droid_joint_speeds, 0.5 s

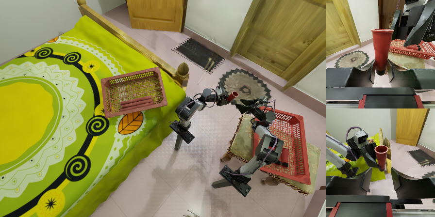R joints 21 109 63 66 -65 29, 361 66 262, 3 99 14, 98 0 -18, 61. L joints 3 78 25 62 48 -7, 354 141 219, 71 -70 11, -71 -71 1, 34. Camera -429 23 1220, 34 35 -87, 72 -70 0

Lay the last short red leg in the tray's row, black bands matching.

[0.25, 0.13, 0.30, -0.29, 0.23, -0.15, 0.29, 0.00, 0.00, 0.00, 0.00, -0.01, 0.00, 1.00]
